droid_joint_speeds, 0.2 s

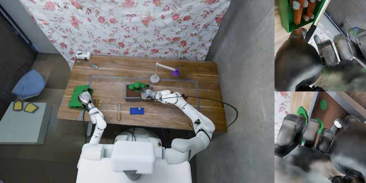R joints -13 -54 -57 -107 -84 37 7, 549 -67 93, 35 -2 -94, -23 -97 -6, 14, tips 34 -147 241, 32 -170 241, 29 -143 144, 51 -139 138, 63 -149 117. L joints 71 20 8 -108 101 47 -20, 520 458 117, 40 47 -79, 51 60 61, 25, tips -42 152 228, -41 187 228, -14 157 133, 6 159 130, 24 168 117. Camera -83 -30 1392, 45 3 -89, 4 -100 -1

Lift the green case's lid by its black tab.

[0.01, 0.01, 0.00, -0.01, 0.01, 0.01, 0.05, 0.71, -0.009, 0.024, 0.013, -0.004, -0.020, 0.009, 0.000, 0.000, 0.000, 0.000, 0.000, 0.000, 0.000, 0.000, 0.000, -0.03, 0.43, -0.24, -0.44, -0.26, -0.21, -0.81, 0.75, 0.000, 0.000, 0.000, 0.000, 0.000, 0.000, 0.000, 0.000, 0.000, 0.000, 0.000, 0.000, 0.000, 0.000, 0.000]
